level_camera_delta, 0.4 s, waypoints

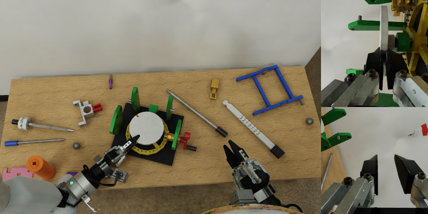R 169 735 223, -49 0 87, 33 -92 19, 26. L -72 918 308, 73 -2 69, 0 100 2, 8. Camera 1214, 0 91 41, 100 0 0

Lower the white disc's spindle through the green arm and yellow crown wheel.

R500500500500500500501 L490499491500500500520
